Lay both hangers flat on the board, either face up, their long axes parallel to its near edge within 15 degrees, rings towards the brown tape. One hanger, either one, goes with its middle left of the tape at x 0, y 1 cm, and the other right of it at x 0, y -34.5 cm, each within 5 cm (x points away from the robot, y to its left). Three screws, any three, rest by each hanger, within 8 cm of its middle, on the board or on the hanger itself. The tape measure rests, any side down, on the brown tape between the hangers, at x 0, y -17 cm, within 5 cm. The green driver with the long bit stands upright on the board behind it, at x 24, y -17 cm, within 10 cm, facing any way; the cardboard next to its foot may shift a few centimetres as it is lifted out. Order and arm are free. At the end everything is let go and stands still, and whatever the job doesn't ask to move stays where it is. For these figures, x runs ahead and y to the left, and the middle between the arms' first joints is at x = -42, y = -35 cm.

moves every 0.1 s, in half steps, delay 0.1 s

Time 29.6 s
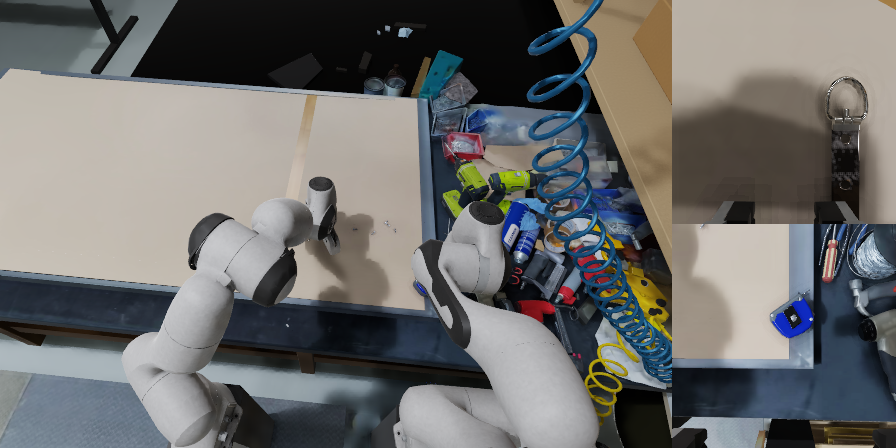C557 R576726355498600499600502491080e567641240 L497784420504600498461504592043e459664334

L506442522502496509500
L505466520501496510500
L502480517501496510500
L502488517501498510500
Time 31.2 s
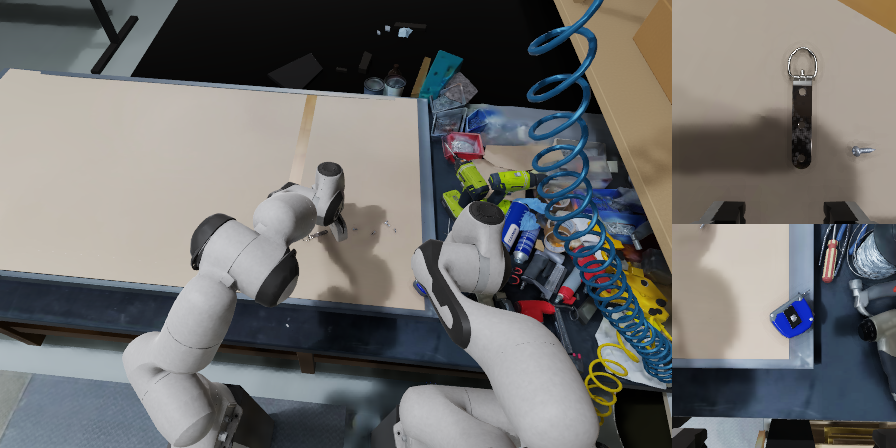C557 R576726355498600499600502491080e567641240 L500777428501600499460501592039e460665334

L499492496
L499494493
L499496493
L500496494
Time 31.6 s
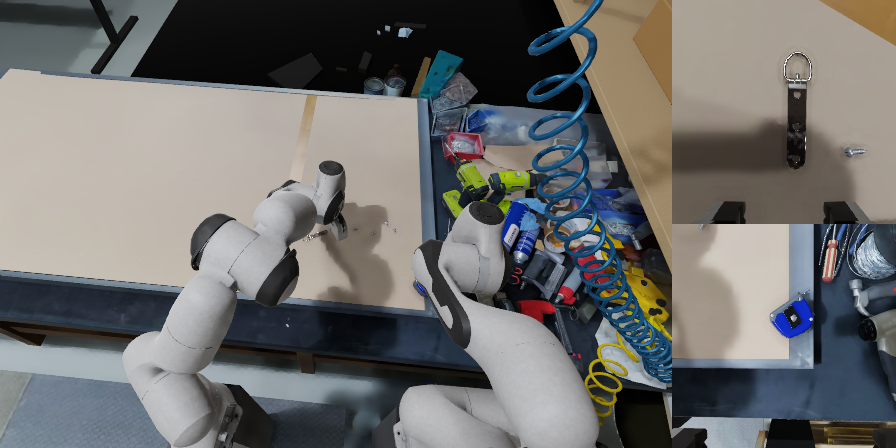C557 R576726355498600499600502491080e567641240 L500777428500600500459500591039e460665334

L497496494
L497496494
L496498496
L496498496
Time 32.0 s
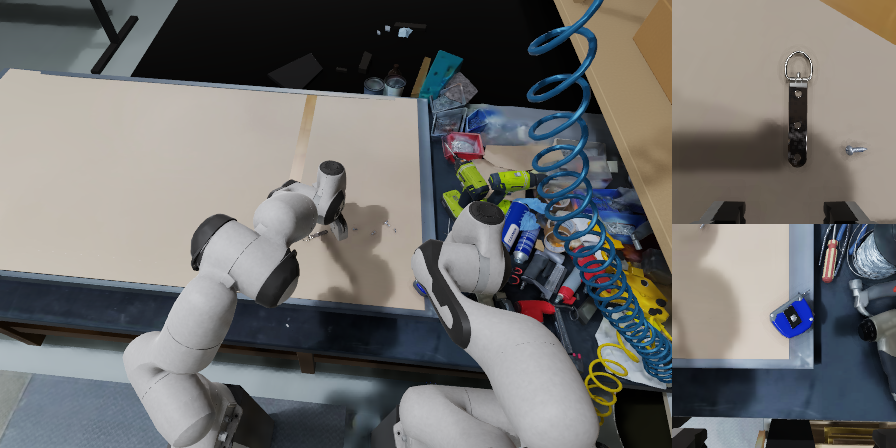C557 R576726355498600499600502491080e567641240 L501777428500600500459500591039e460665334

L496500496
L499500496
L500502497
L501502499
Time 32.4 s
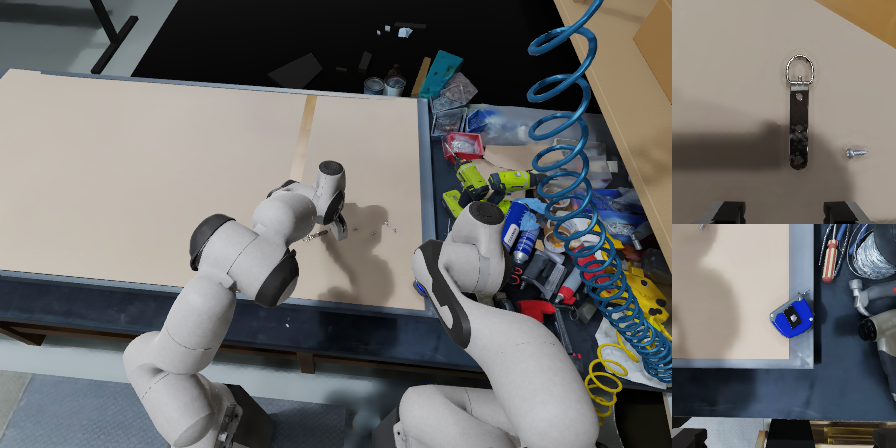C557 R576726355498600499600502491080e567641240 L500776427500600500459500591039e460664334

L500502500
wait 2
L497502500
L494504500
L478510496
L462512494
L445516490
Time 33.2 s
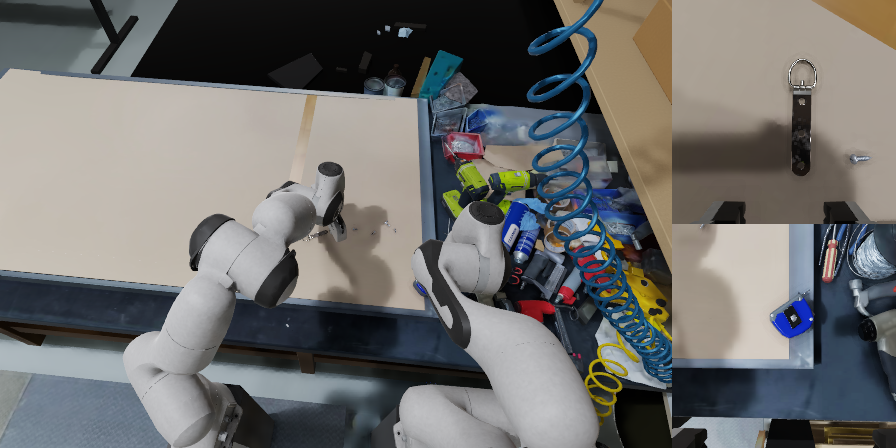C557 R576726355498600499600502491080e567641240 L498778426499600500459500591039e459664334

L435518489501504499500
L433518488500506497500
L431518487500506497500
L435520489500506497500
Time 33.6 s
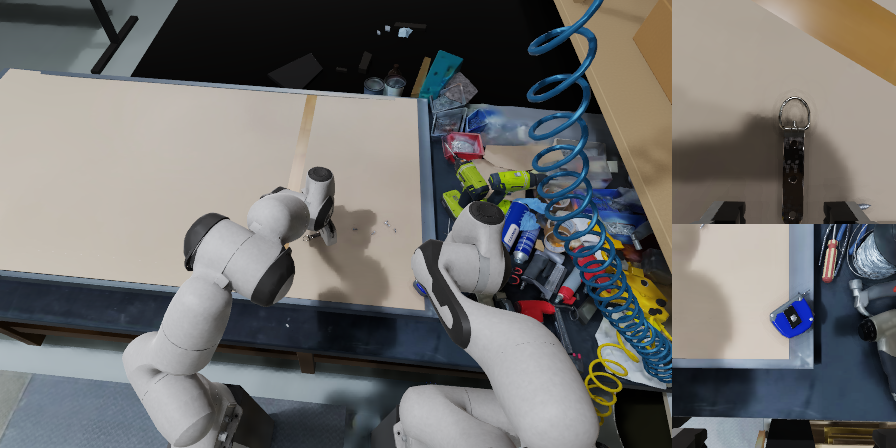C557 R576726355498600499600502491080e567641240 L489781424498600500459499591039e457662333

L441520489500506497500
L461514493499506496500
L475516496499504496500
L486520499500504494500
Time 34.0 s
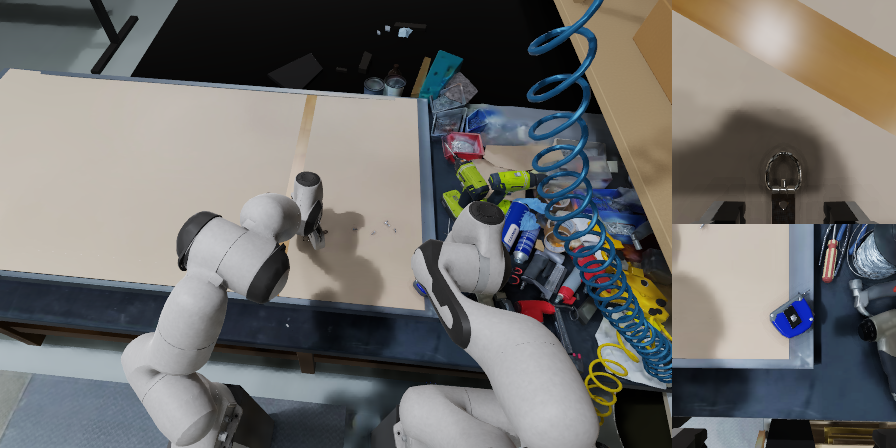C557 R576726355498600499600502491080e567641240 L481784422497600499460499592039e455661334

L493524501500504494500
L497528503500502494500
L500526506500502494500
L502524509500502494500
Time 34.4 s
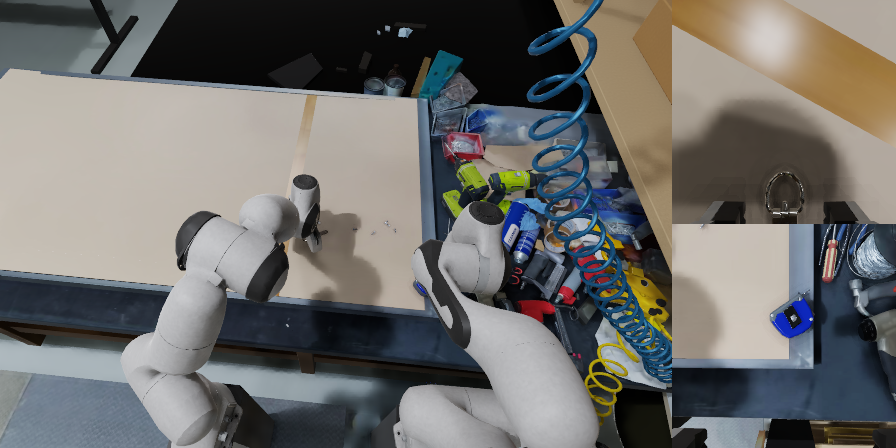C557 R576726355498600499600502491080e567641240 L480786421497600500461499592039e455661334

L505526512500502494500
L504528510500502494500
L502530509500502494500
L501530510500502494500
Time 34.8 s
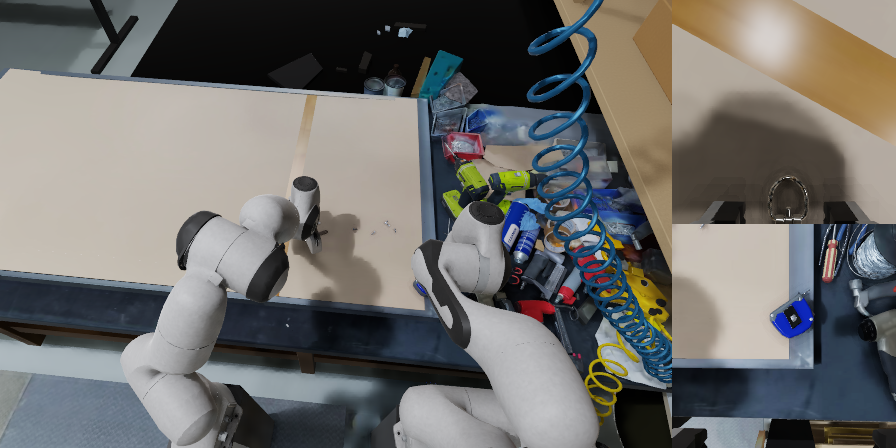C557 R576726355498600499600502491080e567641240 L480787421497600500461499592039e455661334

L501530507500500494500
L501528507499500493500
L501528507499500493500
L502524509499500493500
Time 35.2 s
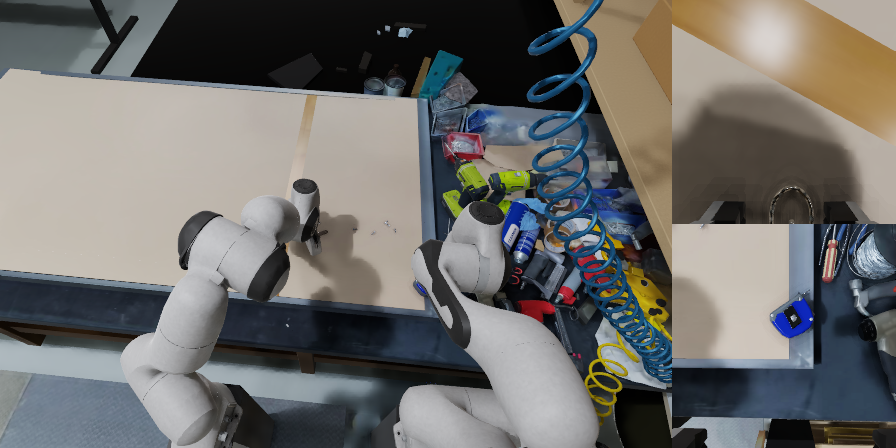C557 R576726355498600499600502491080e567641240 L480789420497600500461499592039e455662335

L502522511500500494500
L505518512500502494500
L505518512500502494500
L505516512500500494500
L505516512500500494500
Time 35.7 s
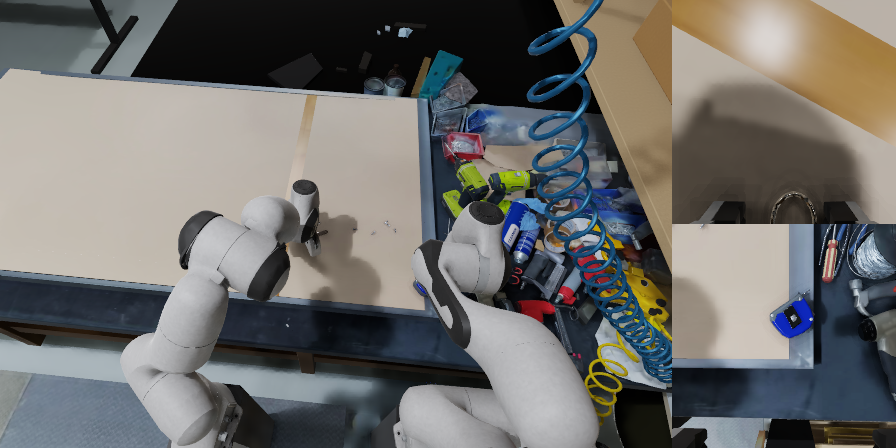C557 R576726355498600499600502491080e567641240 L479789420497600500461499592039e455662335

L504516510
L502512511
L500500500500500500500
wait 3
L501502504
L504506510500500497500
L505506512
L505506512502500496495
L505506512502500496495
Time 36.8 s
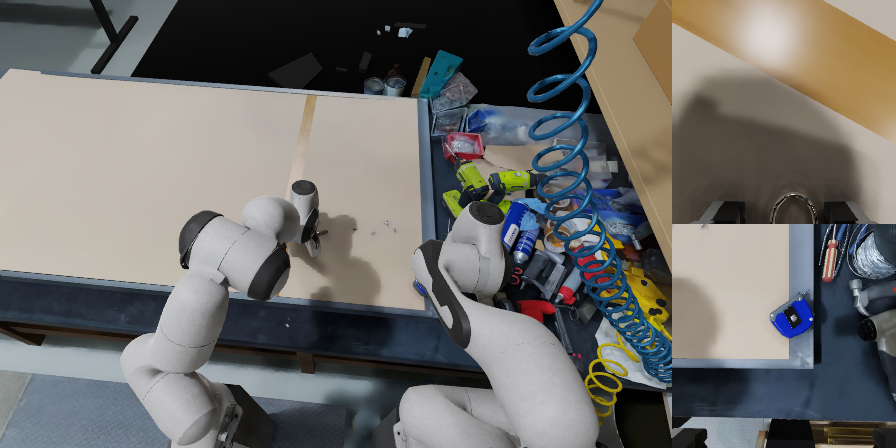C557 R576726355498600499600502491080e567641240 L480790420498600500461499592038e455663335

L504506510500500497495
L502506509500500497495
L504506507499500499495
L504506507499500499495
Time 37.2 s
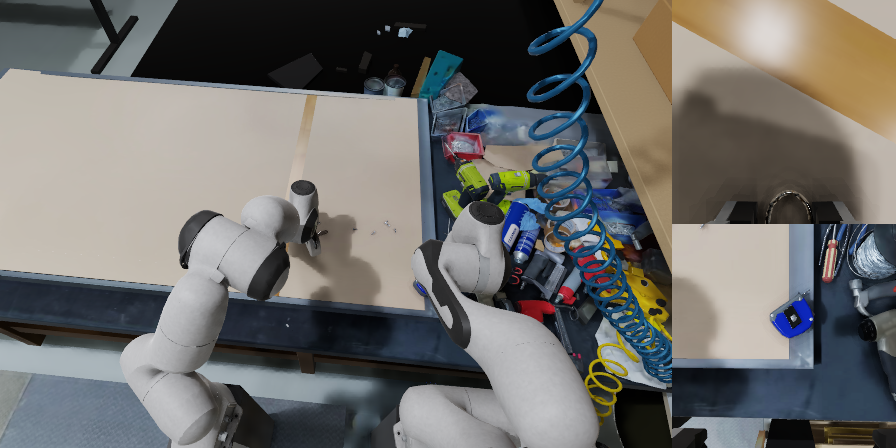C557 R576726355498600499600502491080e567641240 L480790421499600500461499592023e455663336

L504506507499500499495
L503506506499500499495
L503506506500500500495
L500506503500500500495
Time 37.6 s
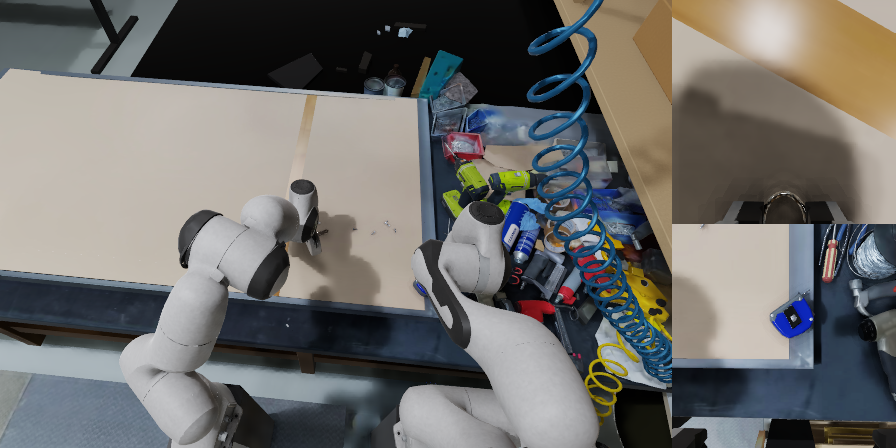C557 R576726355498600499600502491080e567641240 L480790422500600500461500592020e455663336

L499506499499500501495
L499506499499500501509
L499506499
L499506499
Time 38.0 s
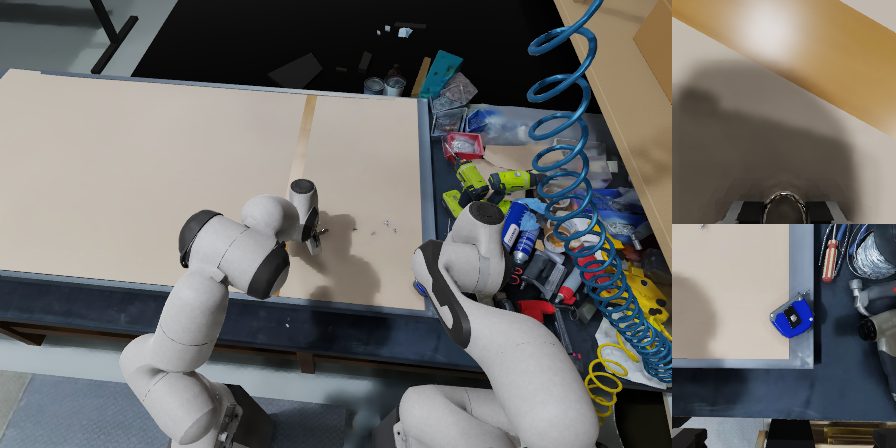C557 R576726355498600499600502491080e567641240 L480790422500600501461500592020e455663336

L499506499
L499506499
L499506499
L499506499
L499506499
L499494499
L500484500
L500458500
L500432497
L504428478499508501500
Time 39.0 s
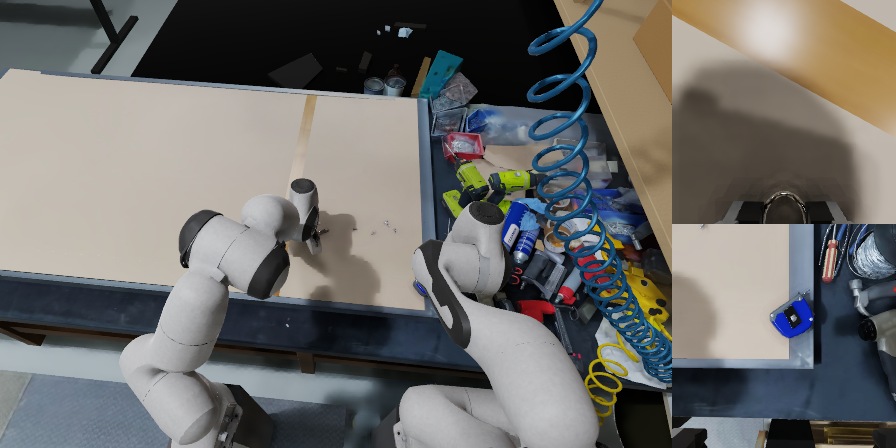C557 R576726355498600499600502491080e567641240 L481789423501600500461500592020e455662336

L508428455499516501500
L523442398500536503500
L533456346501554504500
L540472306501566504500
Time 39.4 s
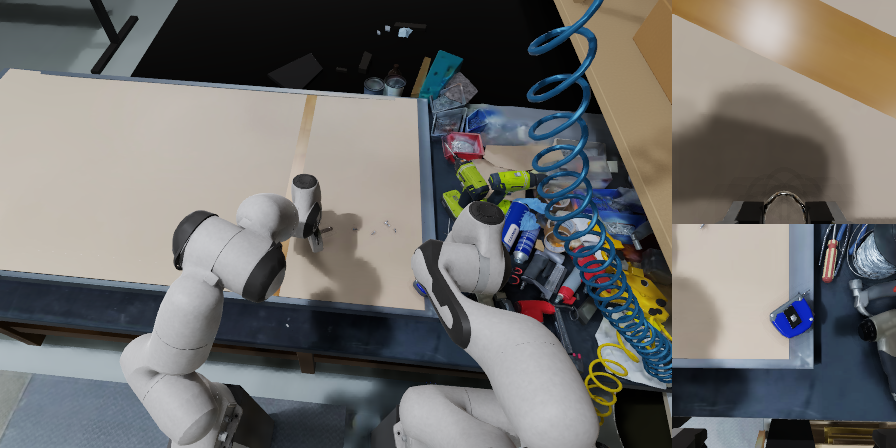C557 R576726355498600499600502491080e567641240 L485783417501600499474501597020e453658331

L544480290503572503500
L528500320501560501500
L514516360501548501500
L494518416504530502500
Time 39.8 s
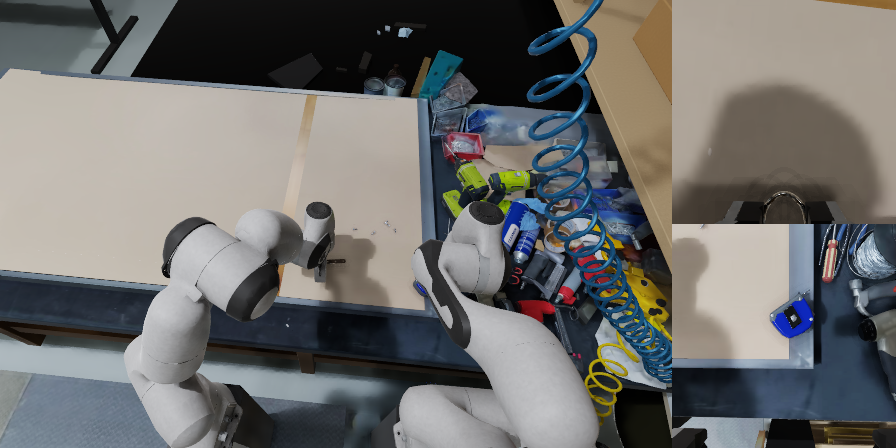C557 R576726355498600499600502491080e567641240 L494786391501600498504502600020e453652323

L484514455504516502500
L481502479504508502500
L485498489503506503500
L489494491503504503500
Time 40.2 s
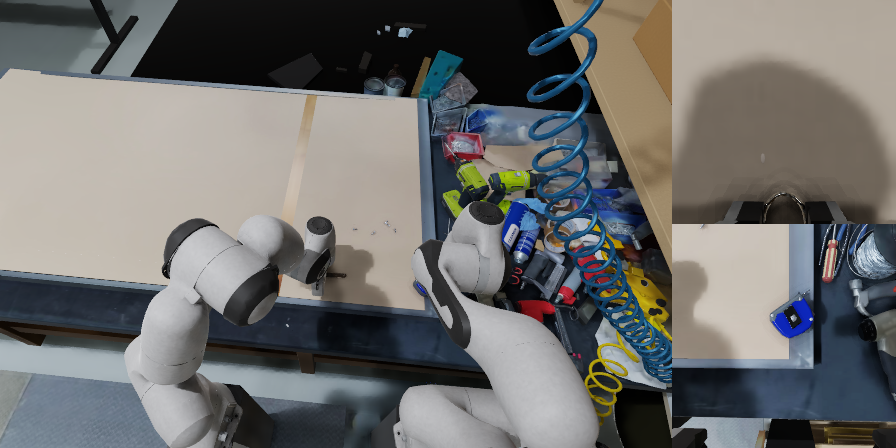C557 R576726355498600499600502491080e567641240 L494789386501600499510501599020e454652322

L489494491
L489494491
L489494491
L490494492504504502516
L490494492504504502516
L489494491503504503510
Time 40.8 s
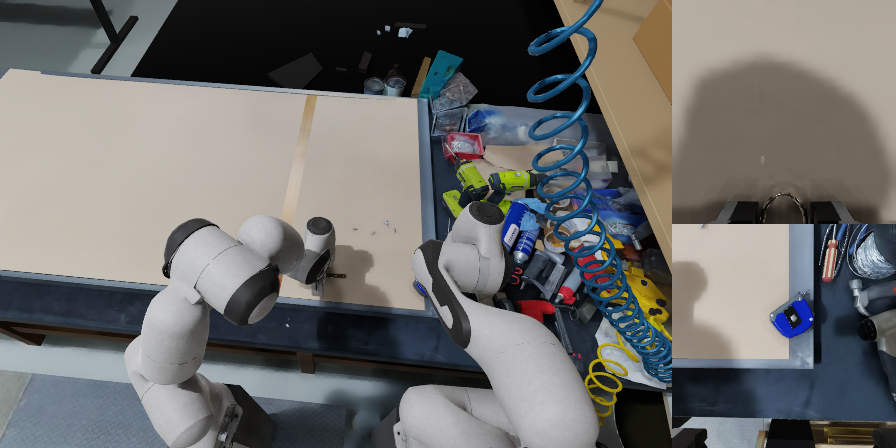C557 R576726355498600499600502491080e567641240 L494789387501600500511500599037e454652322

L491494490
L491494490
L490494492
L493494493
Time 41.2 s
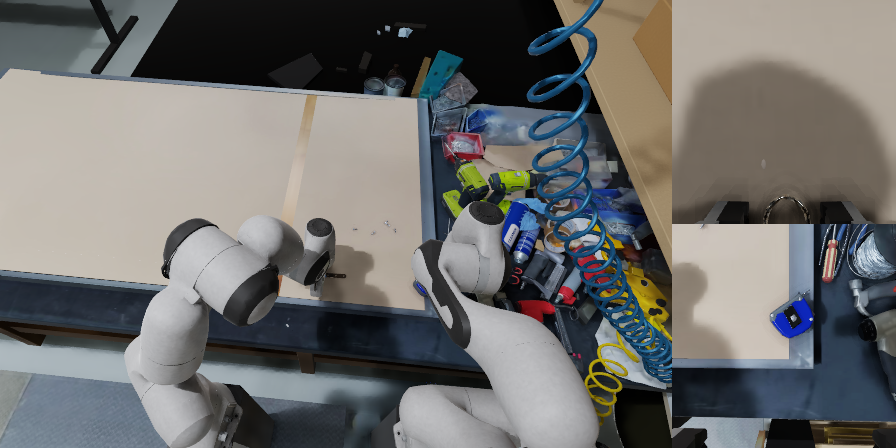C557 R576726355498600499600502491080e567641240 L493789386500600500513500599036e453651322

L496494496
L501494499
L503494500
L506494500
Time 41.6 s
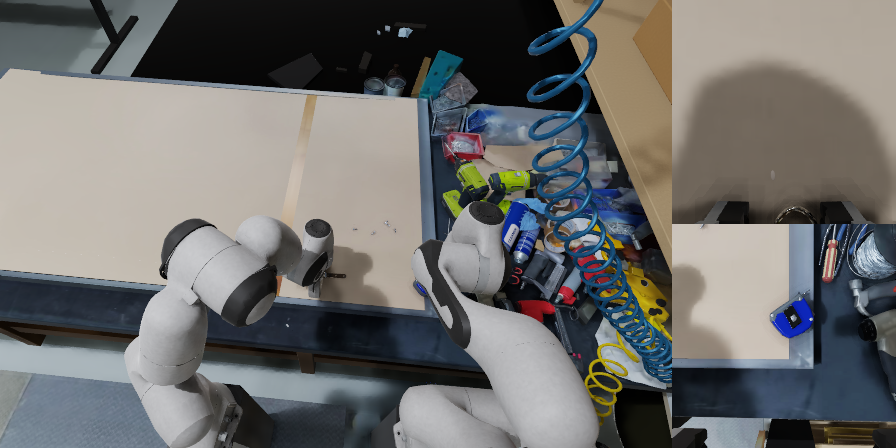C557 R576726355498600499600502491080e567641240 L492789385499600500512500599036e453651321

L506496500
L504496502
hold
hold
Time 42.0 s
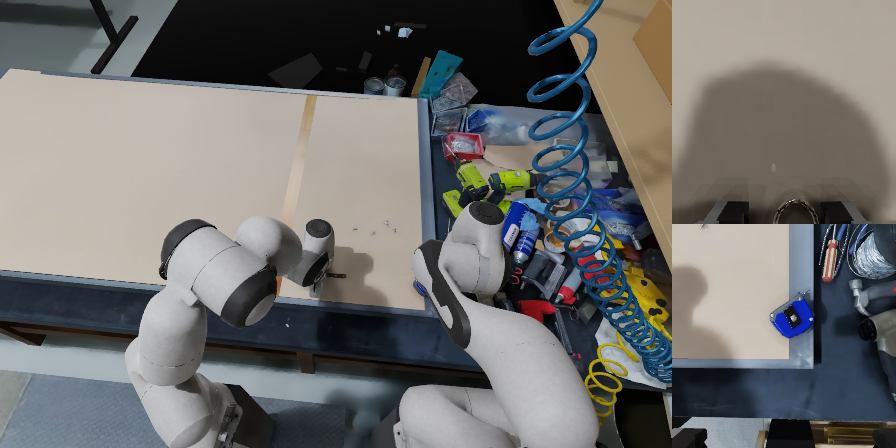C557 R576726355498600499600502491080e567641240 L492788385500600500512500599036e453651321

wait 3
L500494500
L500484500
L501462507499504499500
L499442514499506499500
L499444552499526499495
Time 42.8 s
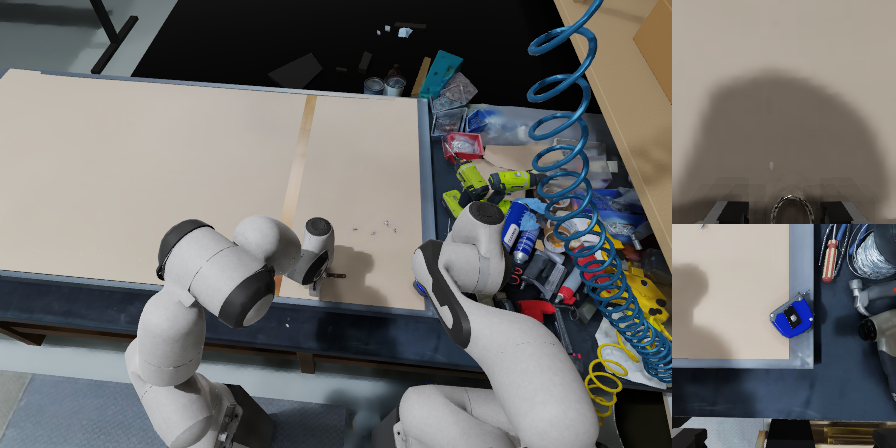C557 R576726355498600499600502491080e567641240 L492785386499600500513500599036e451650320

L499454591500546500495
L498474634500568500500
L497496665500580500500
L499514683497588500500
